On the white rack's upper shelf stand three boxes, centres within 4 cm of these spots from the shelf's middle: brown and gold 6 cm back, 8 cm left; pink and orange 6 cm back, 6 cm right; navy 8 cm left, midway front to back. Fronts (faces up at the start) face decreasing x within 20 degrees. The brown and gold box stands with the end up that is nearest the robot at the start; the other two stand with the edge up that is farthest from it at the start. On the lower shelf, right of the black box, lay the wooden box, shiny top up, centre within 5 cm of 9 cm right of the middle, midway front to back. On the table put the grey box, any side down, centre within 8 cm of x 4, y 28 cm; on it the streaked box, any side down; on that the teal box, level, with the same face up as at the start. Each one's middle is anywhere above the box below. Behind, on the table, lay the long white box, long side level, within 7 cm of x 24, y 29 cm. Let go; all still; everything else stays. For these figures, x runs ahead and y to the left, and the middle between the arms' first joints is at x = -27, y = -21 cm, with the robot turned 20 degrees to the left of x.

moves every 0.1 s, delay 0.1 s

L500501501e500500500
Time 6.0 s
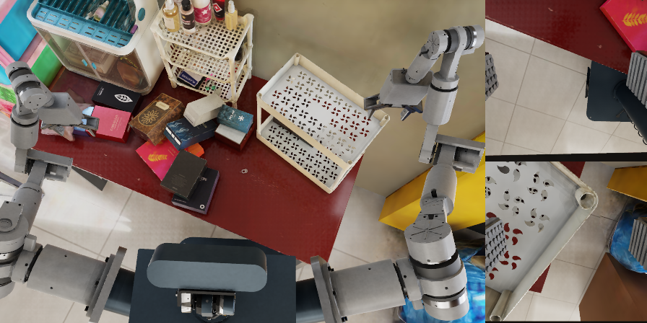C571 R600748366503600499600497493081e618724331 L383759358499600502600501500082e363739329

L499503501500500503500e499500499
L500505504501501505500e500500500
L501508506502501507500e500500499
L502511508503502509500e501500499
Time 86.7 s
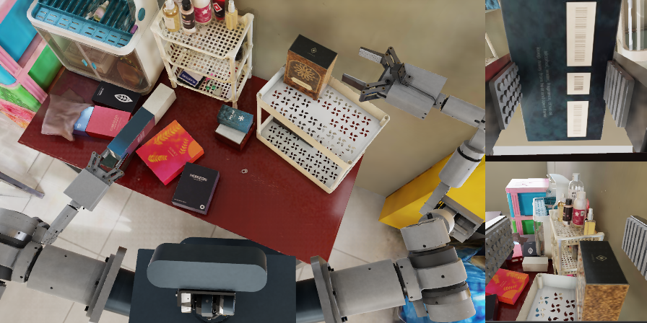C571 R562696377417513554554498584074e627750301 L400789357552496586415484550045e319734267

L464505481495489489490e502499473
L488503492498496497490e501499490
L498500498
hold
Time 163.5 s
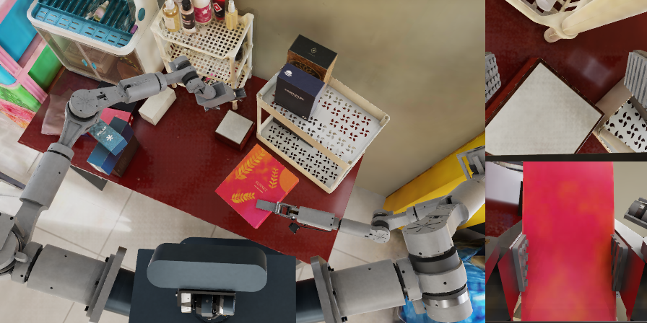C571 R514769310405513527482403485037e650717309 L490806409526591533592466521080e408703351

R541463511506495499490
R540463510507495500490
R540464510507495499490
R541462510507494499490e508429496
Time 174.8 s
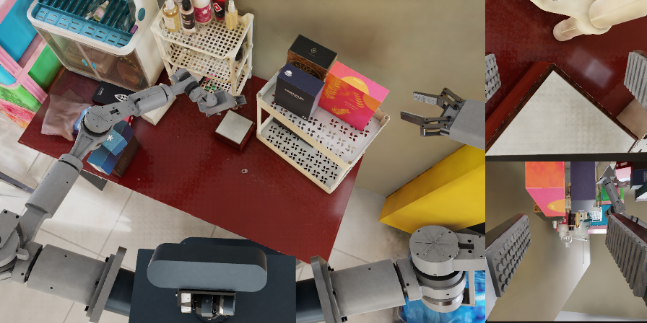C571 R598708355427544552442500419054e661628252 L490820410526591533592466521080e413714346

L501515499
L500514499
L500515499
L500515499
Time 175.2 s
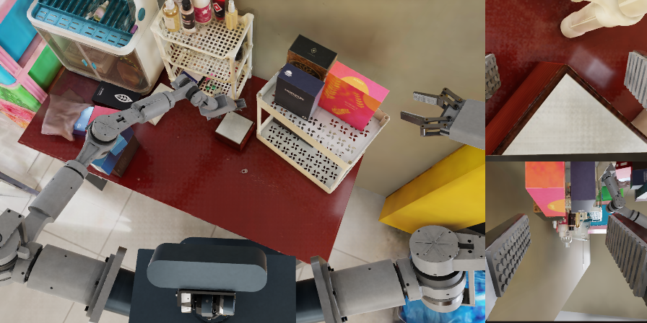C571 R598708355427544552442500419054e661628252 L490826410526591533592466520080e415719343

L501509492500501501500
L500502487501502501500
L501500486501503501500
L499500486501504502500
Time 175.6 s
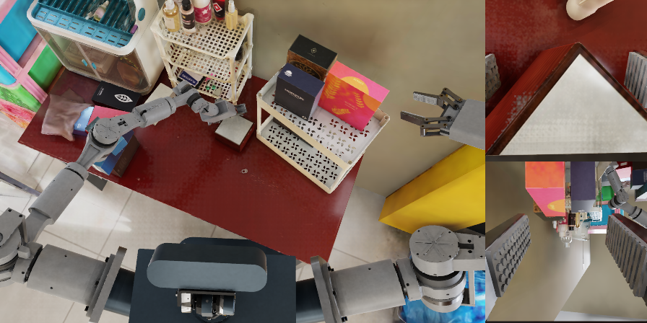C571 R598708355427544552442500419054e661628252 L490829406526590533592466519080e415721342

L499499487501504501500
L499500487501504501500
L498500490501503502500
L501500490502509504500
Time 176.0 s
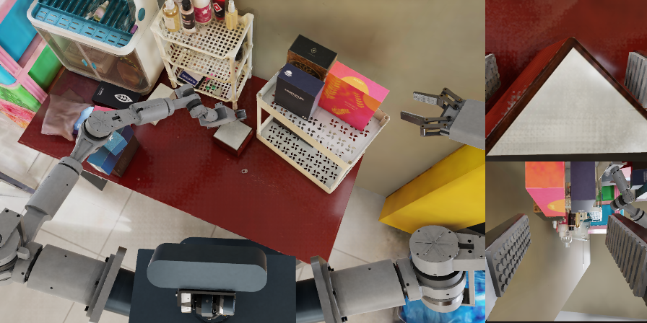C571 R598708355427544552442500419054e661628252 L490829402527590534593467514080e412717345

L503500490504515505500
L500500488503512504500
L497500486502508503500
L497500486502507503500
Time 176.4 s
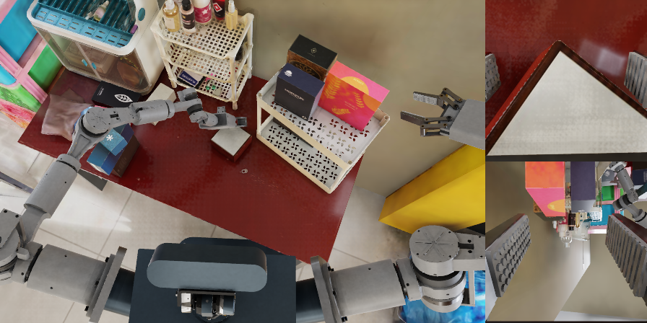C571 R598708355427544552442500419054e661628252 L490828397527590534596472497080e411714346

L498501490501505502500
L496500491500501501500
L493500489500499500500e496490505
L492500488500499499500
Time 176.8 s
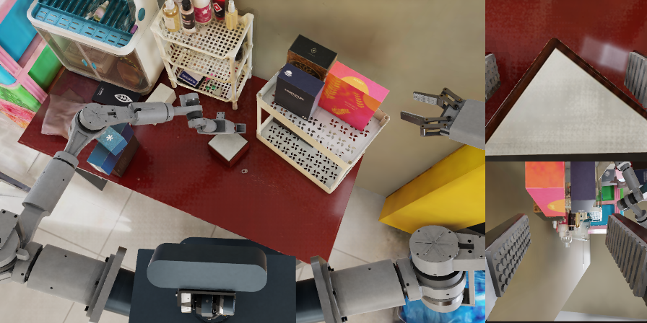C571 R598708355427544552442500419054e661628252 L489829392527590534596474493080e410712348

L492500489500498500500
L492500488499498500500
L493500488
L492500488499499499500
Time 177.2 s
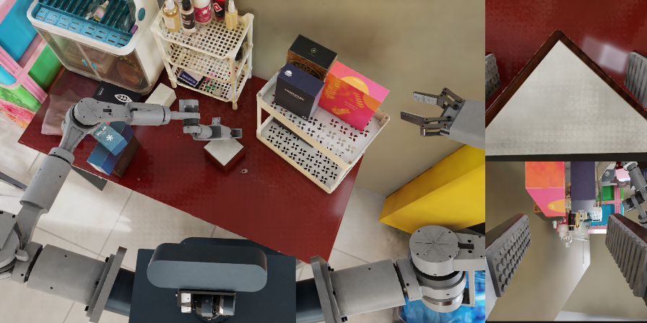C571 R598708355427544552442500419054e661628252 L486829387527590534596473495080e407709349

L494500491500498499500
L493501490500498500500
L493500488499497499500
L493500487499497499500
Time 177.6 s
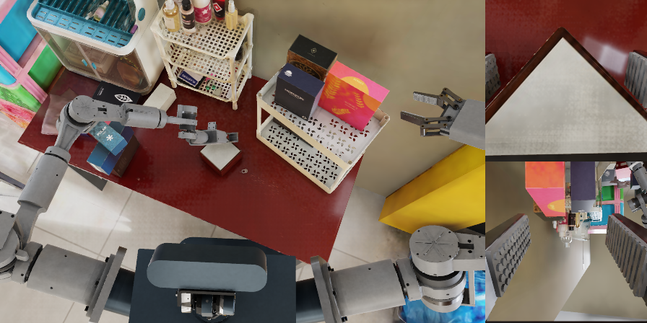C571 R598708355427544552442500419054e661628252 L483829383527590534596472499080e404708350

L493501487499497499500
L493501488499496498500
L492500488498496498500
L493500488498497499500
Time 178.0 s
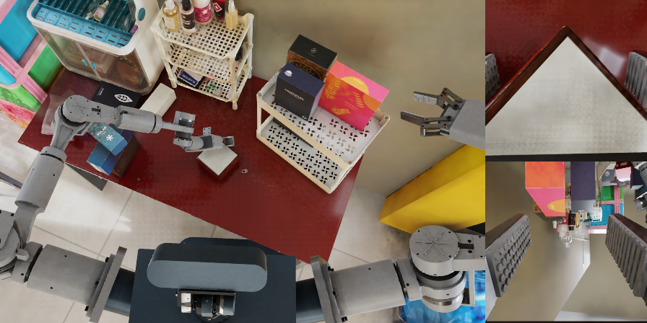C571 R598708355427544552442500419054e661628252 L479829378527590534595470505081e401708350

L493501487499496499500
L493501487498494498500
L493501486497493497500
L493500487498493497500
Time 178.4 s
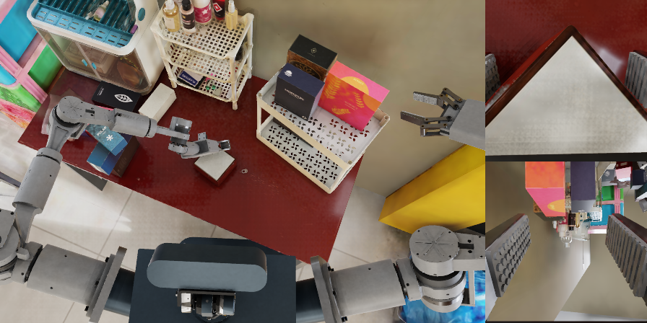C571 R598708355427544552442500419054e661628252 L476829373527590534594468513081e397710350

L495500489499494498500
L497501489499496499500
L497501487499497499500
L497500485499498499500
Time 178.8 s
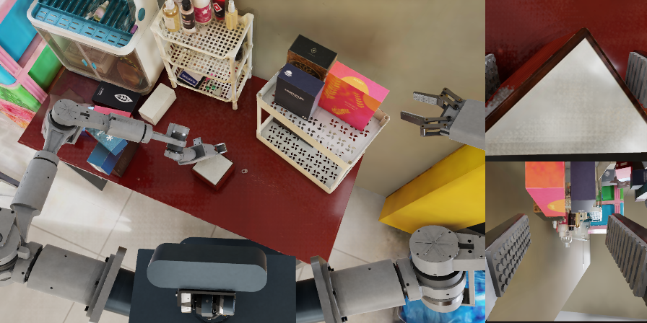C571 R598708355427544552442500419054e661628252 L474829369526590535591465521081e393712349

L497500484498498499500
L498501485498497499500
L497501486499497499500
L499500491
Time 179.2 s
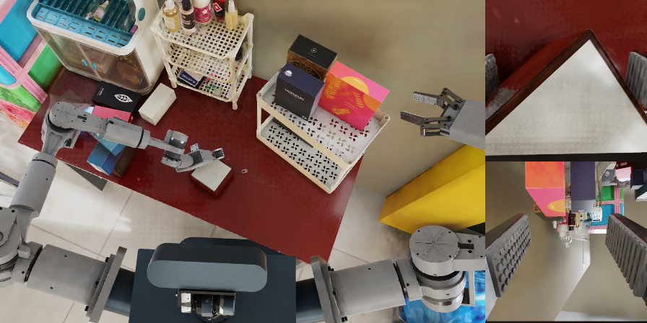C571 R598708355427544552442500419054e661628252 L472829363526590534590465526081e391714349

L501500490
L501500488
L502501484
L502501484
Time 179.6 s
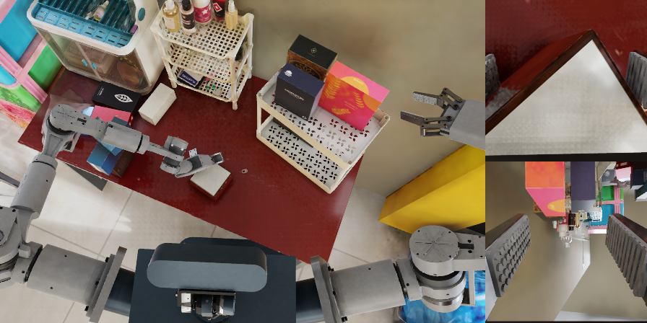C571 R598708355427544552442500419054e661628252 L471829359525590534590465527081e391716348

L502500484
L502500485
L502501485
L502501488
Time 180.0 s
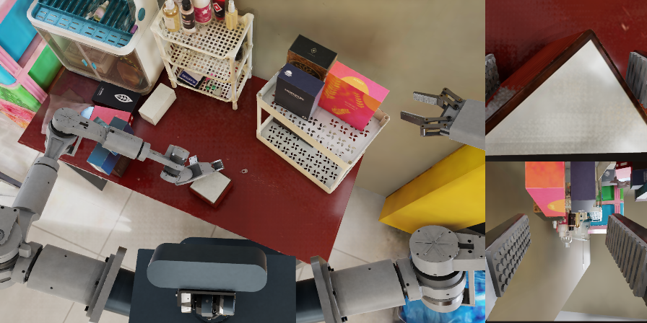C571 R598708355427544552442500419054e661628252 L472829353525590534590465527081e391719347

L502501487
L503500486
L504500484
L504500484500501500500
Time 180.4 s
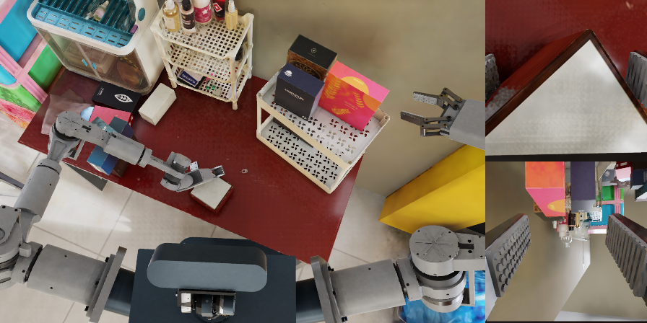C571 R598708355427544552442500419054e661628252 L472829347525590534590465527081e393721346

L504500485
L504500485500501500500
L503501485
L503501488
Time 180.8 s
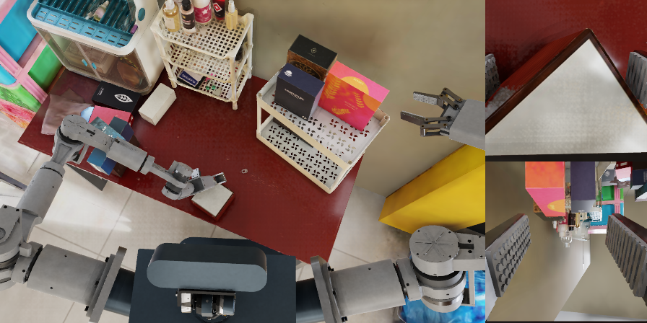C571 R598708355427544552442500419054e661628252 L474829342525590535590465525081e395723344

L504501487500502500500
L504500486
L504500484500502501500
L504500484e512500499
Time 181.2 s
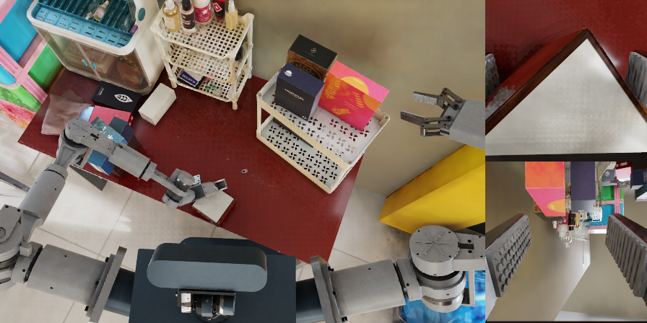C571 R598708355427544552442500419054e661628252 L475829336526590535591465524081e397725343

L505500485500502500500
L504501486
L504500486500502501500
L504500487
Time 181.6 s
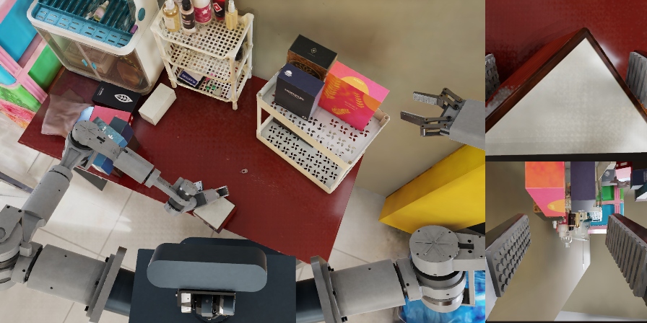C571 R598708355427544552442500419054e661628252 L476829331526590535591466521081e401726342

L501484499
L498467509
L500459509e500471516
L502459503e502474513
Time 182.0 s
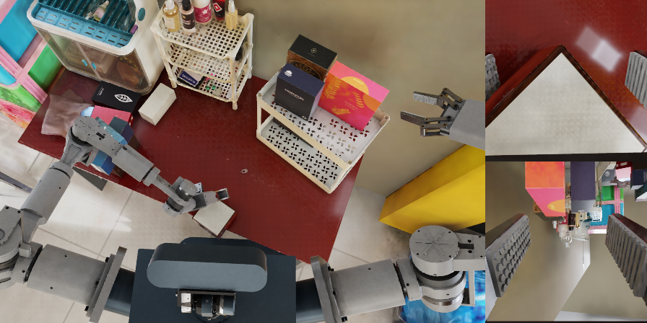C571 R598708355427544552442500419054e661628252 L476821328525591532592467521081e402722344

L502458502
L502459500
L501476501
L501493502
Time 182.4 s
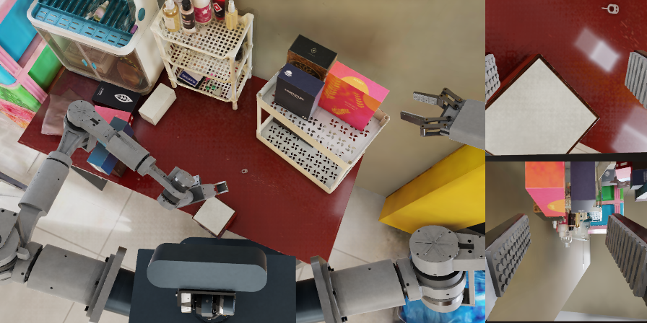C571 R598708355427544552442500419054e661628252 L476805329526591533592467520081e403712349

hold
hold
hold
L495498505e494498501
L483494519499500501500e475491505
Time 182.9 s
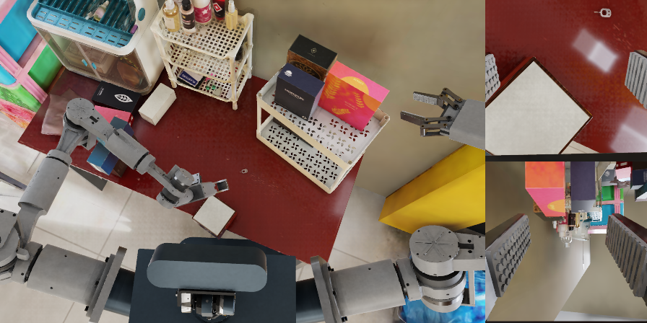C571 R598708355427544552442500419054e661628252 L476803330526591533592466520081e401710350

L468487536499499503500e453483506
L456478549e435476504
L450471553499499500500e423470498
L448466552e422468490
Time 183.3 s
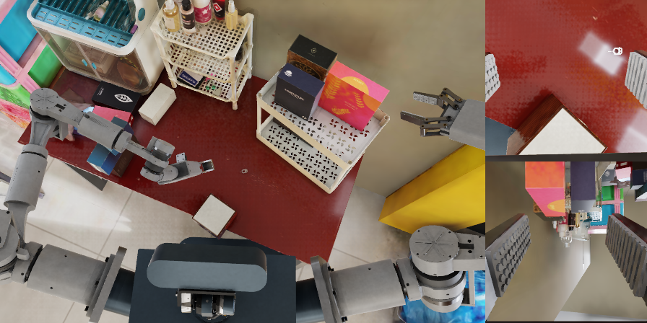C571 R598708355427544552442500419054e661628252 L462797346523592531593470520081e382702352

L452464547502498498500e430470484
L461469536503498497500e445475483
L475479522e466484487
L490491509e487494494
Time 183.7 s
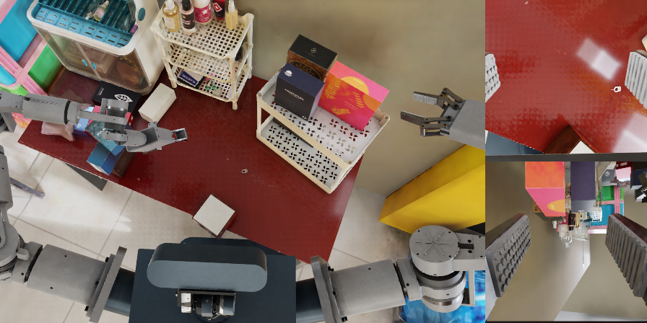C571 R598708355427544552442500419054e661628252 L445784363525591533592467521081e356692348

L498498502
hold
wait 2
R499501500499501500500e500500501
R496505498495501503500e501501505
